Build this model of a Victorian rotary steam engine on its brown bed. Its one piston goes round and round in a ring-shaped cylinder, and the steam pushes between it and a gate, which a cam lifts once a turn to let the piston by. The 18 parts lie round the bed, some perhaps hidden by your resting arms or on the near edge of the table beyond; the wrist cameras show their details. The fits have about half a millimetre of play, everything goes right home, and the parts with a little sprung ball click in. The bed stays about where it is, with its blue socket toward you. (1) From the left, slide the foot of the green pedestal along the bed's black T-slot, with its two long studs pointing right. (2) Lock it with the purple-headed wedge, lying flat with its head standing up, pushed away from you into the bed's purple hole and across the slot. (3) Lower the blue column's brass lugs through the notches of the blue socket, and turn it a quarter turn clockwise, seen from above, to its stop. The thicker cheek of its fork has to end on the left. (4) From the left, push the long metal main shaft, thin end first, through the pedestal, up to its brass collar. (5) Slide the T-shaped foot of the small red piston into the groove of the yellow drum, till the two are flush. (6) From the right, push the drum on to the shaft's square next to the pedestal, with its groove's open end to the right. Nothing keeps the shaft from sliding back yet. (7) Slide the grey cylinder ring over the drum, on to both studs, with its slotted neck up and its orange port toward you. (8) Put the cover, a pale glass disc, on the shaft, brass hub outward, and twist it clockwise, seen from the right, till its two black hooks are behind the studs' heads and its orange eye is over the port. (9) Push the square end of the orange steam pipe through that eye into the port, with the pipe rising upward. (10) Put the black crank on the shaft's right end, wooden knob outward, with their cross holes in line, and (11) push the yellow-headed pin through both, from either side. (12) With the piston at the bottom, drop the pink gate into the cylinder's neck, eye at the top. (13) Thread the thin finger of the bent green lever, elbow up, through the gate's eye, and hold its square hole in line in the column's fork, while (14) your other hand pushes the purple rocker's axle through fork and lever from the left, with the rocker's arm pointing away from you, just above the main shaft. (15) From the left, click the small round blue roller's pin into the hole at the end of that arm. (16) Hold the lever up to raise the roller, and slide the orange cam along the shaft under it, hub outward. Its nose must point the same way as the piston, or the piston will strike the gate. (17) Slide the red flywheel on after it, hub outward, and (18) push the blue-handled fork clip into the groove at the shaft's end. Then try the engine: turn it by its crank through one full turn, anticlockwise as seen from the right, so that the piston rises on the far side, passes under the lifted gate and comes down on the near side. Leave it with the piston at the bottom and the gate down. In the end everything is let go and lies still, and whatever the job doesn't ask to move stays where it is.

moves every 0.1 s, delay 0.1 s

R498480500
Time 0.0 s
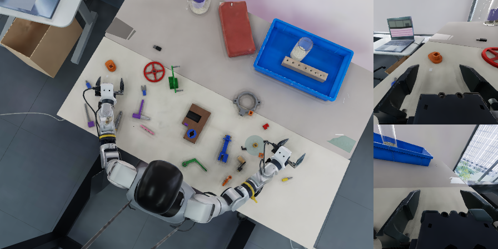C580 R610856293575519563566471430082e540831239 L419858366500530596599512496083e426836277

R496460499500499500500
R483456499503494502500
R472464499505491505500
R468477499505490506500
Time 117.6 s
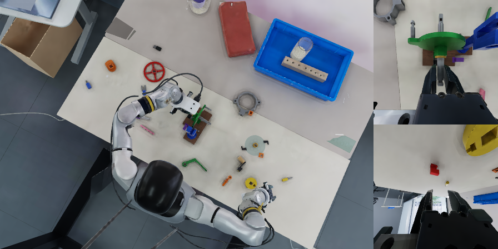C580 R584854247560578518473499596030e550778219 L503850326541588477448502415012e447799311

R498500492499477500500
R501499490499477499500
R500500490499477499500
R501500489498477499500
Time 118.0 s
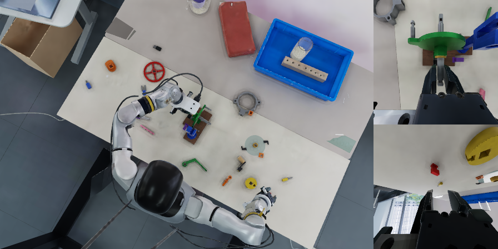C580 R583853247552577536447496585030e548775220 L503850326541588477448502415012e447799311

R501501488498477499500
R502501487498477498500
R501502487499477498500
R500503487499477499500
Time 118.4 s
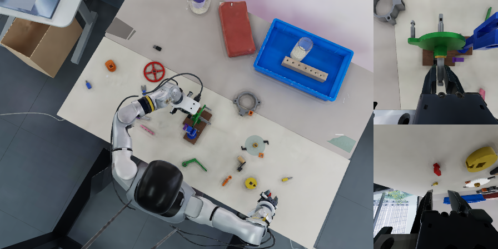C580 R583853245539576552423496564030e549776219 L503850326541588477448502415012e447799311

R501503487498477498500
R502504486497478498500
R501505485497477498500
R501506485497477498500
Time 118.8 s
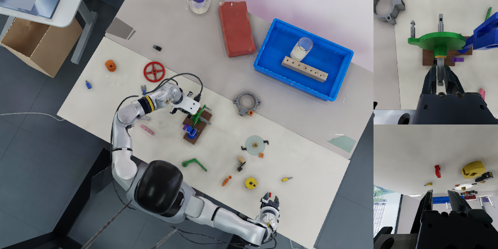C580 R582854244524574562409496541030e550781218 L503850326541588477448502415012e447799311

R501507484497478498500
R502508485497479498500
R502506486497485498500
R503503487497492498500
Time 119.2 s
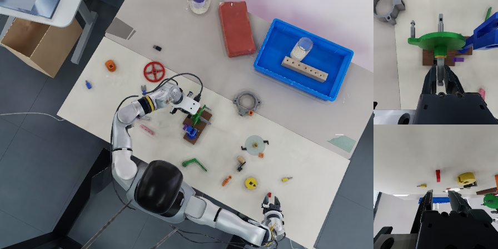C580 R582856243510573567402496519030e551786217 L503850326541588477448502415012e447799311

R502501489496497499500
R501502489496500499500
R501502489496501500500
R501502490496501500500
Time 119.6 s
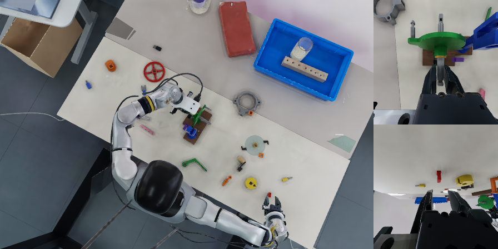C580 R582856242507573568401497514030e552788216 L503850326541588477448502415012e447799311

R501501493
R502501495
R502500497
R501500498
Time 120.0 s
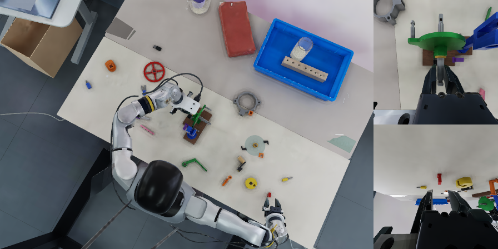C580 R582856241508575566401497515030e552788216 L503850326541588477448502415012e447799311

hold
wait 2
R499505504499499499500
R499510508498499499500
R499514510
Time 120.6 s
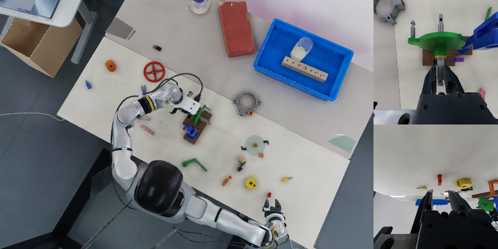C580 R582858241508576564401498514030e552789216 L503850326541588477448502415012e447799311

R499514511499499500500
R500511508
R500506506
R500505505
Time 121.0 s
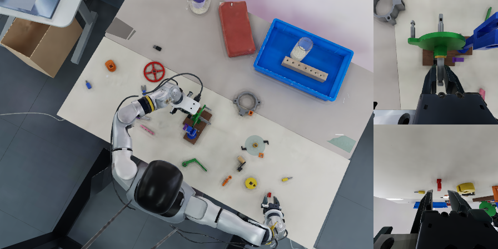C580 R582861243507577563401498513030e552791217 L503850326541588477448502415012e447799311

R500506506
R501508507
R501508507
R501506506
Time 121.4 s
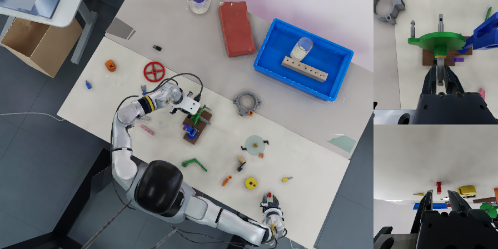C580 R582864244507577563401498513030e552792217 L503850326541588477448502415012e447799311

R501503504
R501501504
R501500504501500500471
R500500504501500500470
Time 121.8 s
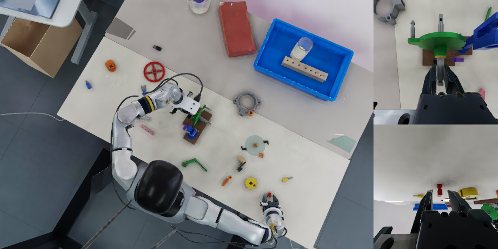C580 R582865244507578563401499513017e552793217 L503850326541588477448502415012e447799311

R500500504501500500484
R500500503500500500494
R499500502500500500494
R499500501500500501494
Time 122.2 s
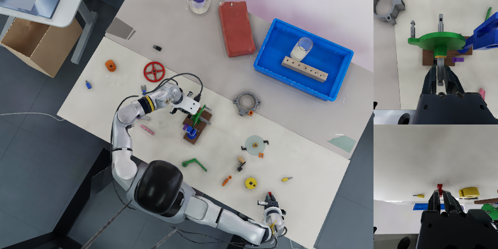C580 R582865245507577563401499513007e553794217 L503850326541588477448502415012e447799311

hold
hold
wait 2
R500486501500504503494
R500472501500508506494
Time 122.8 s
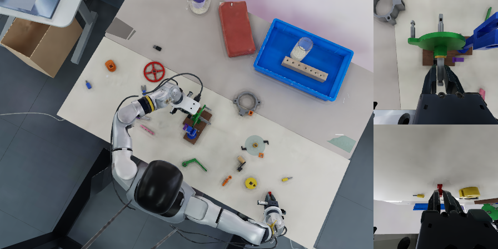C580 R583864245508578562401499514007e552791217 L503850326541588477448502415012e447799311

R500475503500514510494
R499488506501517513494
R498499506500519515494
R500500505500519515494
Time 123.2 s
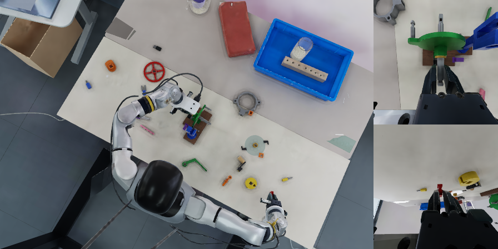C580 R583858246508579560405488528007e552785218 L503850326541588477448502415012e447799311

R501501504500520515494
R501501504500520514494
R501500504499520514494
R502499505499519514494
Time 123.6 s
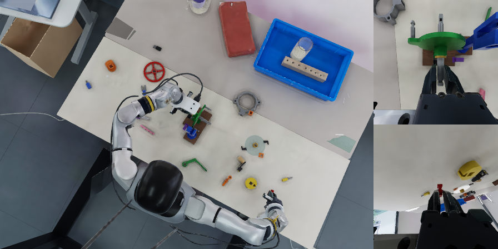C580 R583858247508582557419472551007e552784219 L503850326541588477448502415012e447799311

R502500505499519514494
R503500504499520513494
R502501505500520514494
R502500506500520514494
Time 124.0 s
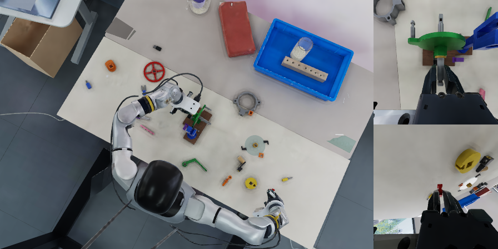C580 R583858248507584554438461568008e552784219 L503850326541588477448502415012e447799311

R502500506500520514494
R502499505500519514494
R502499506500519514494
R502499506500519514494
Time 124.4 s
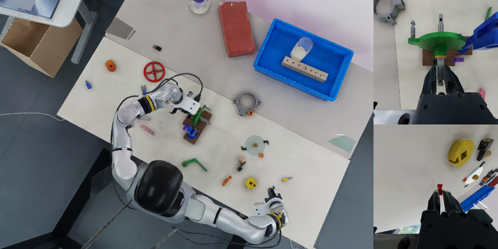C580 R583859249505586551459455579008e552786220 L503850326541588477448502415012e447799311

R502498507500520514494
R502498507501520514494
R502498507501520514494
R502498507501519514494
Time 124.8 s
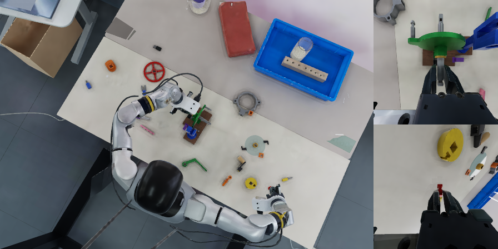C580 R584859251502587549489452587008e554790221 L503850326541588477448502415012e447799311

R502497508501519513494
R502497508501519513494
R502498508501520514494
R503498509501520514494
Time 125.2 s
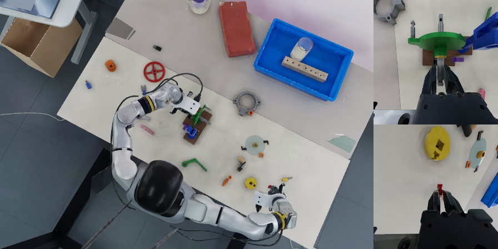C580 R584860252499588547513454588008e554793222 L503850326541588477448502415012e447799311

R503497509502520513494
R504496509502520513494
R503497508502520513494
R504498508501520514494
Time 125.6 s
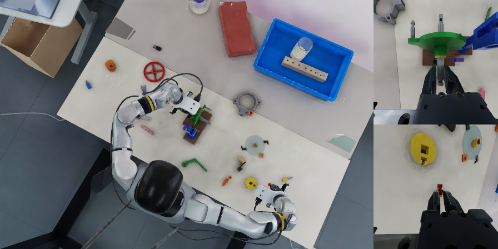C580 R584860254495588547543460581008e555796223 L503850326541588477448502415012e447799311

R504497507501520514494
R503498508501520514494
R504497507501521513494
R501498508501520514494
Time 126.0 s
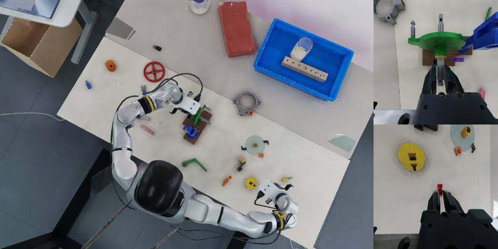C580 R585860255491588547566470569008e555798223 L503850326541588477448502415012e447799311

R502498508501520514494
R503497508501521514494
R503497508501521514494
R501497510501520515494
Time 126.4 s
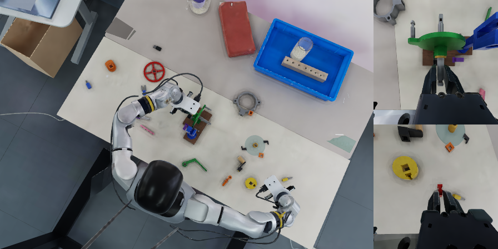C580 R585861256488587547584483552008e555798223 L503850326541588477448502415012e447799311

R503498509501520514494
R502499510502520514494
R500504508502514511494
R500505507502508506494
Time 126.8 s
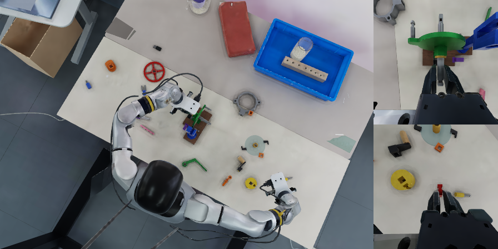C580 R585861258486586550595497532008e555799224 L503850326541588477448502415012e447799311

R502506506502504503494
R504504505502504501494
R503505505502504501494
R503504505502504501494
